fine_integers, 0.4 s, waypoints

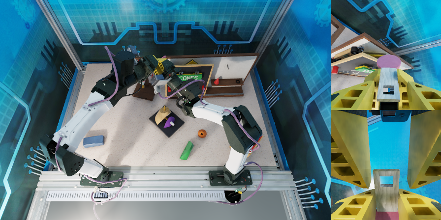R 403 31 380, 64 65 41, -1 -52 85, 21. L 385 49 394, 78 -54 -32, -2 -53 85, 36. Camera -158 -4 961, 50 0 -87, -1 -100 -1
40338,3063,38039,8316,12990,23324,2144,38476,4900,39407,19587,4925,9455,3616

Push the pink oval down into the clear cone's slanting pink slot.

40527,2841,38029,8404,12886,23243,1578,38401,5018,39234,19686,4856,9380,1834
